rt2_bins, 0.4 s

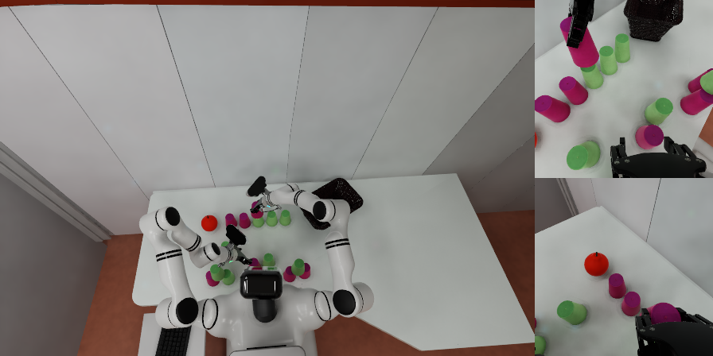R 489 25 202, 31 39 -87, 78 -62 0, 45. L 276 87 157, 27 -30 -91, -75 -66 0, 61. Camera -153 -14 1431, 54 -2 -84, -6 -100 -2

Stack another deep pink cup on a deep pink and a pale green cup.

0 135 144 119 128 128 122 114 115 118 116 129 128 125 0
